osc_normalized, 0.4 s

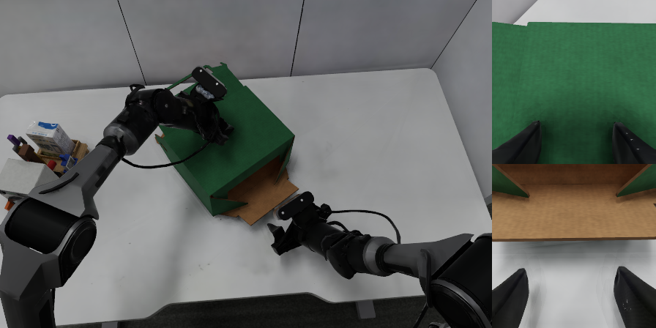R 281 -110 36, 57 40 -72, 57 -82 0, 61. L 475 18 137, 36 -49 -80, -81 -59 0, 50. Camera 12 -15 845, 45 -2 -89, -5 -100 0

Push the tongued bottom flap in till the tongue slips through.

[0.032, 0.023, 0.003, 0.000, 0.000, 0.000, -0.21, 0.001, -0.001, 0.000, 0.000, 0.000, 0.000, 0.00]
